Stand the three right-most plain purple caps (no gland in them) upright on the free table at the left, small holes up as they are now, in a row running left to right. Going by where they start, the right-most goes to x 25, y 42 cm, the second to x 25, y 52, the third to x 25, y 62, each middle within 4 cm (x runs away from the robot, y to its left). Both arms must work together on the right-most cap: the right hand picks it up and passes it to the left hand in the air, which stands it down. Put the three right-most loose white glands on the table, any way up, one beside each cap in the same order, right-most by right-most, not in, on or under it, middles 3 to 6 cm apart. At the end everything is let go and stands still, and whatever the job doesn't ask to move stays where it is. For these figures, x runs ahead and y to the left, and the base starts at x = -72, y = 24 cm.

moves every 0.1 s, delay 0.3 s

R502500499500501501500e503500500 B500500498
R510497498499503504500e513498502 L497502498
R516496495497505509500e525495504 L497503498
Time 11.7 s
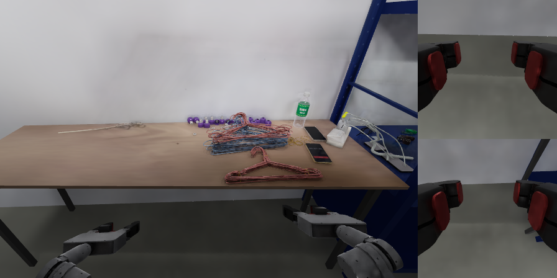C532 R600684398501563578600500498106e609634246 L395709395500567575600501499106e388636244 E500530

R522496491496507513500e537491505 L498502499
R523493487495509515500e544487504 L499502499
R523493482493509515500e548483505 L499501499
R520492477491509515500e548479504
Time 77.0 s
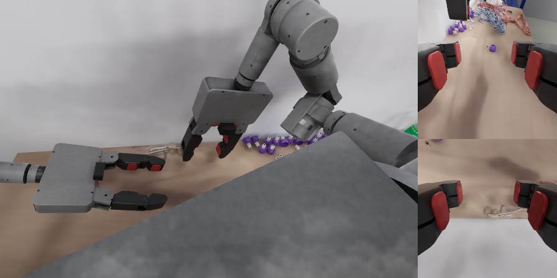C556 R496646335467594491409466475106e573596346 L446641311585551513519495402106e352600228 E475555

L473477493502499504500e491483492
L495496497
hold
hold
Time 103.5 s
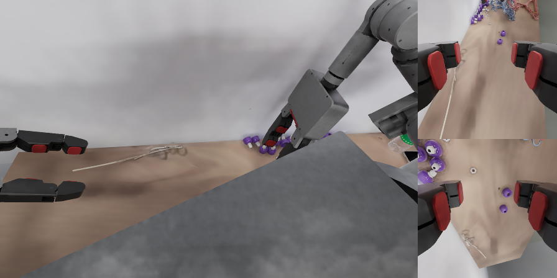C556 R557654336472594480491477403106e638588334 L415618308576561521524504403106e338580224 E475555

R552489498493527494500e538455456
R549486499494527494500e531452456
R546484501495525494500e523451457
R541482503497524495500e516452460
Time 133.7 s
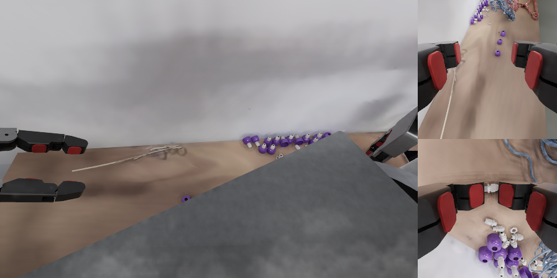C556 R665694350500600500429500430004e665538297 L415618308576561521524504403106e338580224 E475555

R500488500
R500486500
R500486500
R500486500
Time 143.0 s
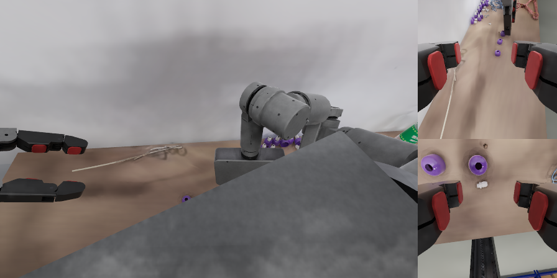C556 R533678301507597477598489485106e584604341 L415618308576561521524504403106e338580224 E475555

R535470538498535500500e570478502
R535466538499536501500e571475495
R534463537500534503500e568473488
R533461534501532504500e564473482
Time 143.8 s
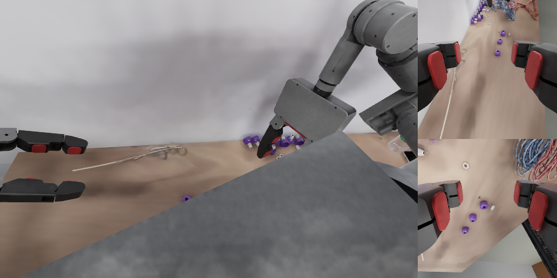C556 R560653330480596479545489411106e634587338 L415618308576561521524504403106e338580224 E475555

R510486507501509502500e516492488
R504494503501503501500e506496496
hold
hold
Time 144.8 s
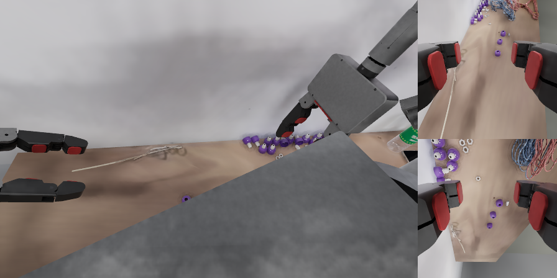C556 R568643336472595487524494403106e649578329 L415618308576561521524504403106e338580224 E475555

R542519518491529495500e532467461
R557522525493534494500e531460454
R575524531495537491500e526454451
R591522532498537489500e519449452
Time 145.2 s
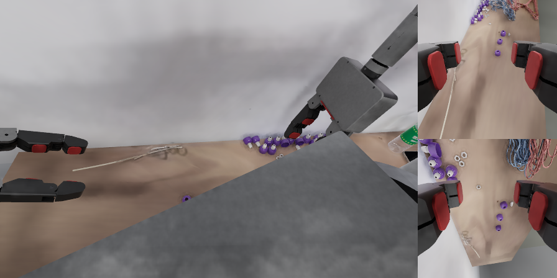C556 R578648340472595485493482402106e657569318 L415618308576561521524504403106e338580224 E475555

R602515532502536488500e512449452
R609508525504532487500e505450458
R603501517504527487500e499457465
R584496510504520489500e496467475
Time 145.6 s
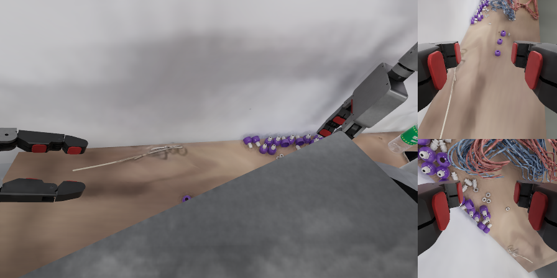C556 R613657354480598495442484420106e666552300 L415618308576561521524504403106e338580224 E475555

R552495505503512493500e497480485
R521497502501505498500e499493494
R504499500
hold
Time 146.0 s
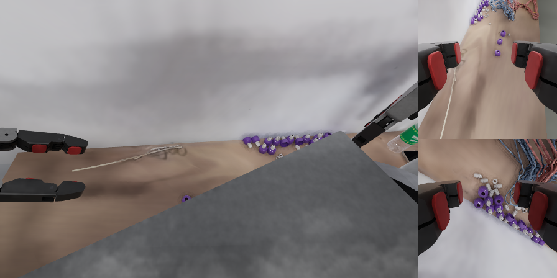C556 R649656359496600504419499441106e666538289 L416618309576561521524504403106e338580224 E475555

hold
hold
hold
R506517505e500504508
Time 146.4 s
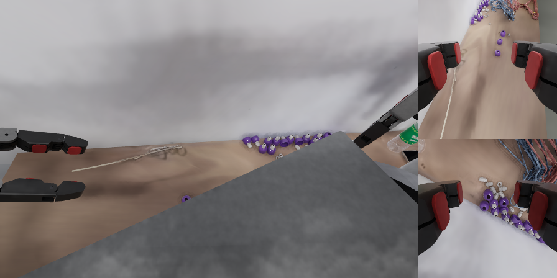C556 R649656359495600504419498442106e666538290 L415618308576561521524504403106e338580224 E475555

R521555514498501499500e500517526
R537584513496501496500e499529540
R534573504496500495500e498527533
R516533500498500497500e498513515
R503507500
hold
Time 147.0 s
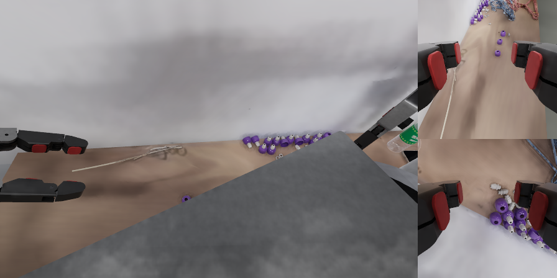C556 R661683362500600499418499443106e666544298 L415618308576561521524504403106e338580224 E475555

hold
hold
hold
R500502501
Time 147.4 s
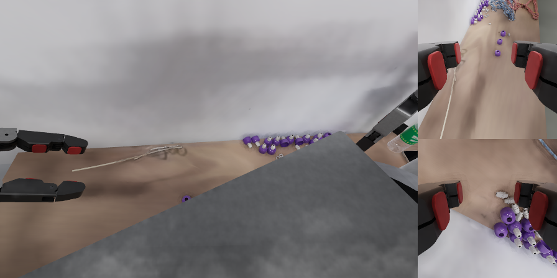C556 R661685363500600499418499442106e665546301 L415618308576561521524504403106e338580224 E475555

R501505502
R500505502
R500504502
R501504501
R501504500
R500504500
R499505500
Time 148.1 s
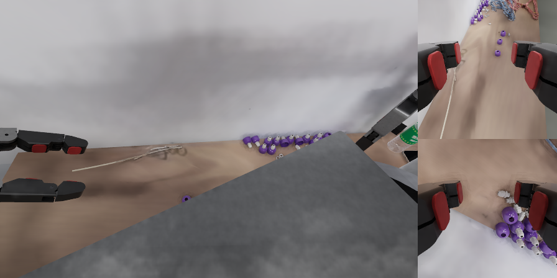C556 R661686364500600500418500443106e665547302 L415618308576561521524504403106e338580224 E475555

R500505500
R500504500
R500503500
R500504500
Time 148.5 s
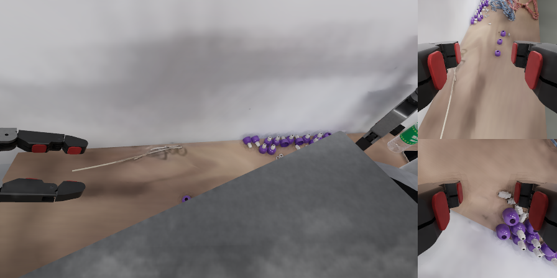C556 R661688364500600500418500443106e665548302 L415618308576561521524504403106e338580224 E475555

R500504500
R500503500
R500503500
hold
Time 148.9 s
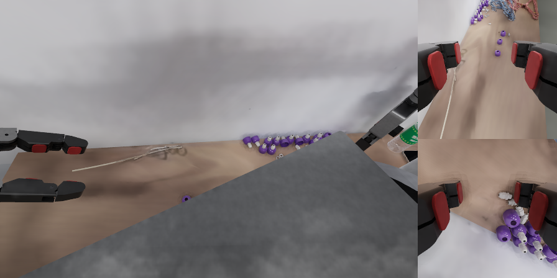C556 R661690364500600500418500443106e665548303 L415618308576561521524504403106e338580224 E475555

hold
hold
hold
R502501502
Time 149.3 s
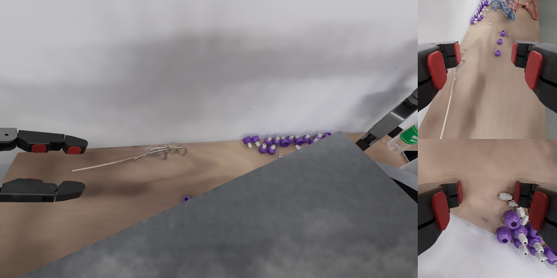C556 R661690364500600500418500443106e665549303 L415618308576561521524504403106e338580224 E475555

R504502504
R507501505
R508500505500502501500
R509500505
R509500505500502500500
R508500505500503500500
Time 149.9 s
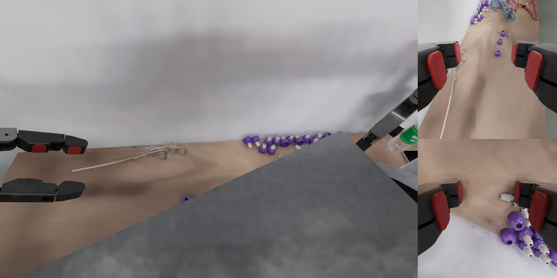C556 R665691365500600500417500444106e665550304 L415618308576561521524504403106e338580224 E475555

R508500505
R506500504
R504500503500501500500
R505500503
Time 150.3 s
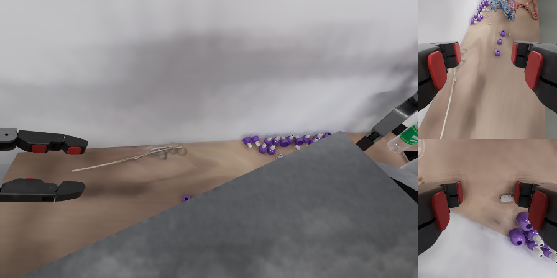C556 R669691367500600499416500447106e665552305 L415618308576561521524504403106e338580224 E475555

R506500503500502500500
R504500502
R503500502
R504500502
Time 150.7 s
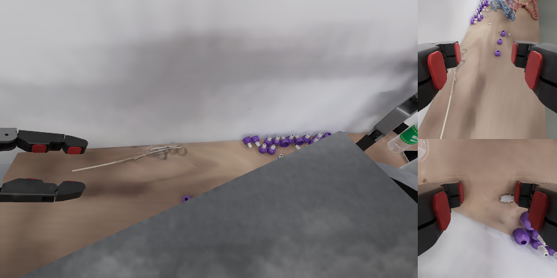C556 R670691368500600499415499448106e664553306 L415618308576561521524504403106e338580224 E475555

R504500502500501500500
R504500502
R503500502500501500500
R500500501
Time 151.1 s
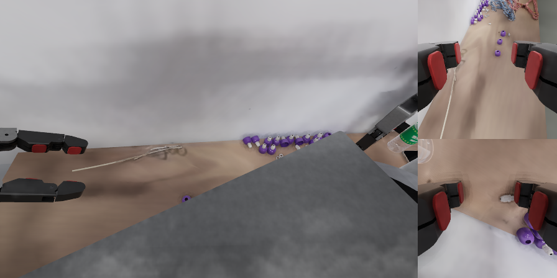C556 R672691369500600500414499449106e664554307 L415618308576561521524504403106e338580224 E475555

R497499499
R496499499
R498500500
R498500500
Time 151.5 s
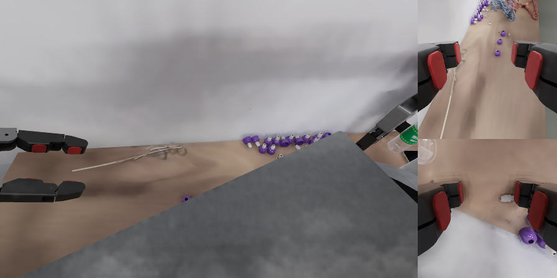C556 R673691370500600499414500450106e664555307 L415618308576561521524504403106e338580224 E475555

R496500501
R496500501
R496499501
R496499501
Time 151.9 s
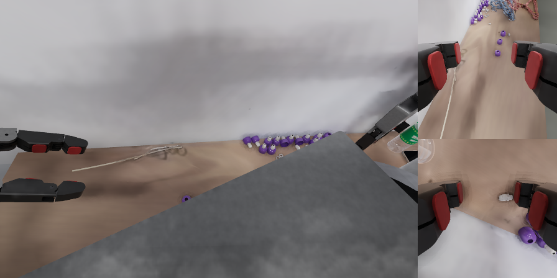C556 R672691370500600499414500450106e664555307 L415618308576561521524504403106e338580224 E475555

R497500501
hold
hold
hold
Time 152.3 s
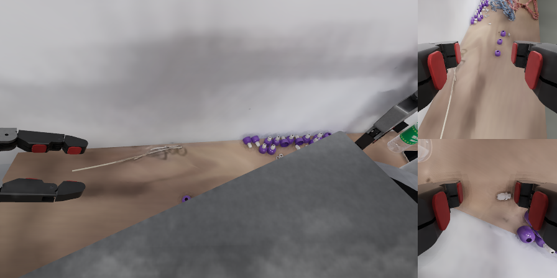C556 R671691370500600499413500450106e664555307 L415618308576561521524504403106e338580224 E475555

hold
R496499499500499500495
R491499498500498500495
R489500497500499500495
R489501497500500500495
R490501497500500500495
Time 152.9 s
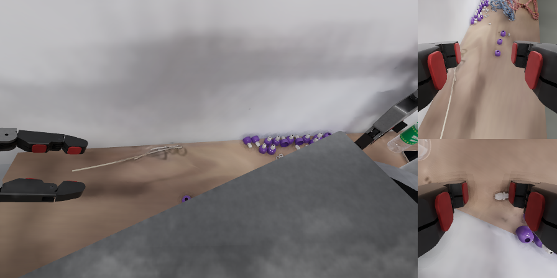C556 R668691369500600499414499449106e664554307 L415618308576561521524504403106e338580224 E475555

R491501497500500500495
R493502498500500500495
R496503498500500500495
R498504499500500500495
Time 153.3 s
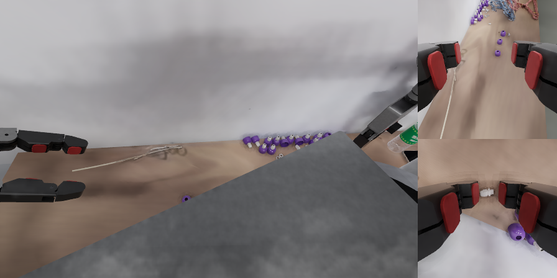C556 R663692368499600499414499449085e664553306 L415618308576561521524504403106e338580224 E475555

R500504499500500500495
R501503499500500500495
R500501500500500500495
R500502499500500500495
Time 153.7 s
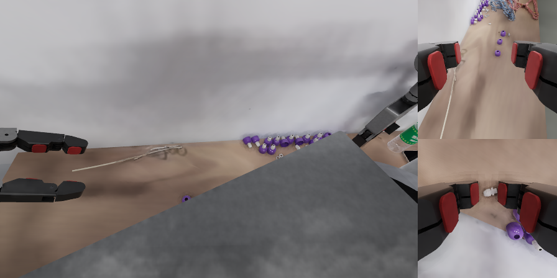C556 R663692369500600500414500449041e664553306 L415618308576561521524504403106e338580224 E475555

R500502500500500500495
R500502500500500500495
R500501500500500500495
R500501499500500500495
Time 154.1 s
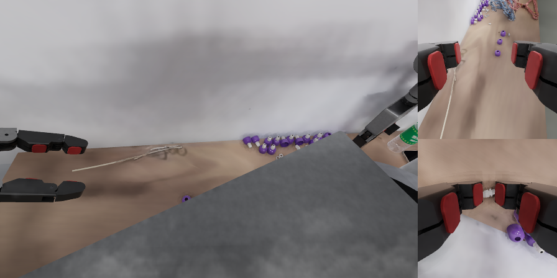C556 R663693368500600500414500449022e664553306 L415618308576561521524504403106e338580224 E475555

R500501500
hold
hold
R499499500500500500507
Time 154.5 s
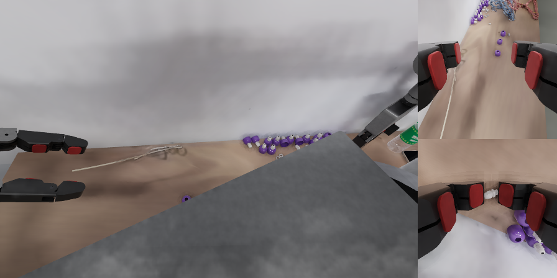C556 R663693368500600500414500449005e664553306 L415618308576561521524504403106e338580224 E475555

R500498500
R501495500
R499493500
R499490500
R500487500
R500486500
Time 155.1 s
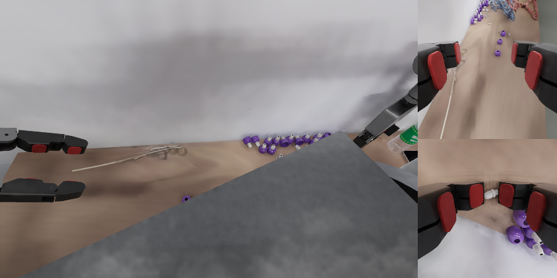C556 R663693367500600499414500449005e664553306 L415618308576561521524504403106e338580224 E475555

R500487500
R500487500
R500486500
R500491500
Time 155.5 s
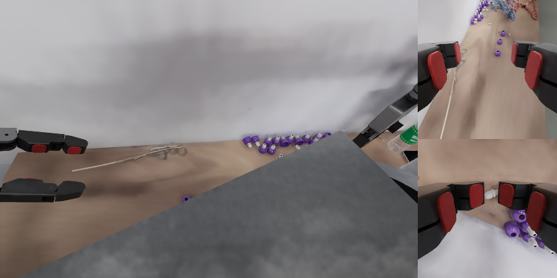C556 R663687368500600499414499449005e665551304 L415618308576561521524504403106e338580224 E475555

R500497500
hold
hold
R490490497500498502500e501497497
